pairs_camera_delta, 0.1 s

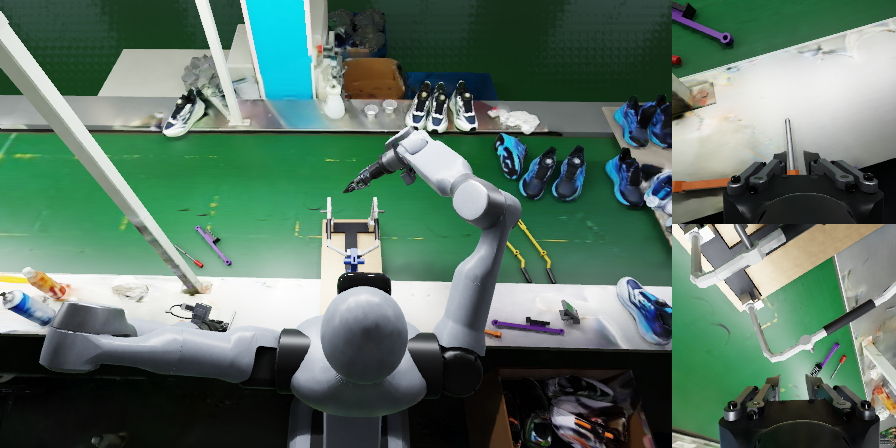R 38 -119 1293, -67 38 64, -39 56 -73, 29. L -377 337 1278, 10 11 99, 96 26 -12, 19. Camera 1330, -1 -54 -84

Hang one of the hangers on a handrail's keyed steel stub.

R: position x=+0 y=+0 z=+0 rotation rx=+0.0 ry=+0.0 rz=+0.0 grip=-1 | L: position x=-6 y=+5 z=+1 rotation rx=+0.3 ry=-0.4 rz=-2.7 grip=-1
